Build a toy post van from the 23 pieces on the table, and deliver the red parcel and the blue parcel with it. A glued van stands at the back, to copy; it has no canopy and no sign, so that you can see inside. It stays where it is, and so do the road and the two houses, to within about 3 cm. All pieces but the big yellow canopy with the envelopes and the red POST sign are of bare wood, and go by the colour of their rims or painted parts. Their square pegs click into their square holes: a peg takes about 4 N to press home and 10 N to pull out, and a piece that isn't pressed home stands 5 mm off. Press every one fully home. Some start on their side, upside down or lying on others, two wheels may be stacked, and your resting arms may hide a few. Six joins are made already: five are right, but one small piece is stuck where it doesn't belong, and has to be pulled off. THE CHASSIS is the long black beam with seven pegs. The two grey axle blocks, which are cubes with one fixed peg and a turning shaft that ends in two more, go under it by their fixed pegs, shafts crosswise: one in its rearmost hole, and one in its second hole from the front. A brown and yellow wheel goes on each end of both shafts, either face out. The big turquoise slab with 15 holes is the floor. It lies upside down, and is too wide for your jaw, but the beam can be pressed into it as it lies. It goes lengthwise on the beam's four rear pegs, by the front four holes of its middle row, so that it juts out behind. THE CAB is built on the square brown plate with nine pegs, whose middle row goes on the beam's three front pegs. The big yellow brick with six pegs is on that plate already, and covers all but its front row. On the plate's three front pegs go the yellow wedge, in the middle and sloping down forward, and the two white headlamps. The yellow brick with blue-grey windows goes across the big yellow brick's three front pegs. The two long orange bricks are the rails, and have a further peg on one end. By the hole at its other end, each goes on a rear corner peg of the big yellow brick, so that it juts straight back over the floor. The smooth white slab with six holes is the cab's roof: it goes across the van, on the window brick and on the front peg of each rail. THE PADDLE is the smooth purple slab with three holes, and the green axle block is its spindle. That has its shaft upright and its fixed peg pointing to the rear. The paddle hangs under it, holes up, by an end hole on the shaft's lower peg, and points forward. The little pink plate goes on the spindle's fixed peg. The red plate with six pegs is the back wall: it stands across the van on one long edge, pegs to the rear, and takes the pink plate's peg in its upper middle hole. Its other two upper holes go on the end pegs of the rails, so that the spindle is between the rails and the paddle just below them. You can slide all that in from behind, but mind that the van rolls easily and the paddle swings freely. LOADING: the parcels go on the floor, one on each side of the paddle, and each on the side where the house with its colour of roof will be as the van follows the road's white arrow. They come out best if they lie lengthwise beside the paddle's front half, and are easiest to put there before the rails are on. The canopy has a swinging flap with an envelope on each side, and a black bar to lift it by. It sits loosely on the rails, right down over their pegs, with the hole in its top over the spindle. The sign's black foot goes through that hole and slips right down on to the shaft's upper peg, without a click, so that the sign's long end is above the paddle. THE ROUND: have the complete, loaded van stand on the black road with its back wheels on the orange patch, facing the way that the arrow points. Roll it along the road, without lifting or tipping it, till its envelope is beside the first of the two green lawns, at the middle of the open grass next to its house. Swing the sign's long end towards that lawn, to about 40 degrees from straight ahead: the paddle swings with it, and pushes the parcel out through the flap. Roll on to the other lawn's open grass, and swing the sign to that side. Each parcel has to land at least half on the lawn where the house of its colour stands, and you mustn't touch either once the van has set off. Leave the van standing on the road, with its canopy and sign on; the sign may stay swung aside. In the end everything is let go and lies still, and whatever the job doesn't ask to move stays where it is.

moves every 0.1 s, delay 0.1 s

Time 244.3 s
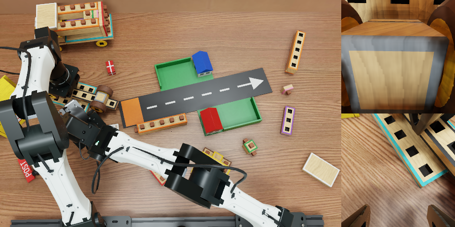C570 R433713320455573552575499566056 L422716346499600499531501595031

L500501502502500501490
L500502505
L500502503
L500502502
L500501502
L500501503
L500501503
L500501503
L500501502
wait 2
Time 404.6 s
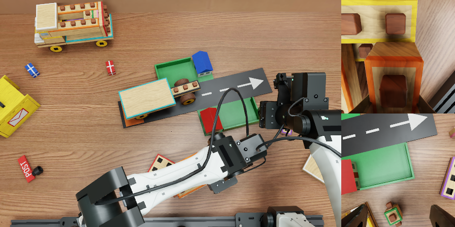C570 R571681316495591542600504502061 L533701276504600498544497410031

R506507497499501495500 L493506500501498504490
R505507497499501496500 L493506500501498504490
R504505498 L493506500501499504490
R502502499 L493506501501499504490
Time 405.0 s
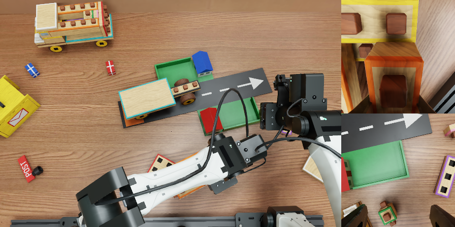C570 R572683316499591541600501502061 L532702276503600499545498411031

L497503501
hold
hold
L502498499
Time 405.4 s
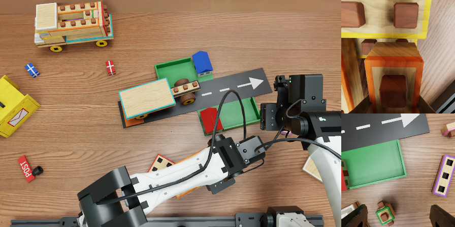C570 R572683316500591541600499502061 L531703277501600500546500411031

L502498499
L502498500
L502498500
L502498500
L502498500
L502498500
L502498500
L503501500
L505503499
L506506498500500500490
L505506499
L505504500
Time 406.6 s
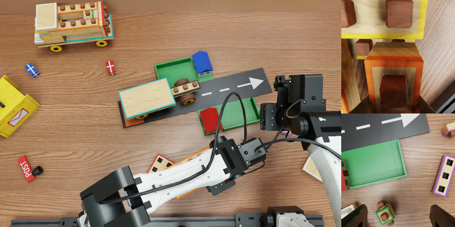C570 R572683316500591541600499502061 L531705275498600499545500411031

L505501502
L505500502
L505500502
L505500502
L505499502
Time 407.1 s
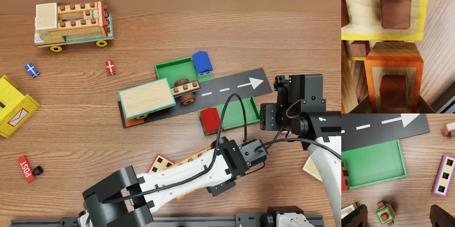C570 R572683316500591541600499502061 L531706275499600499545500411031

L503499501
L502499501
L502499501
hold
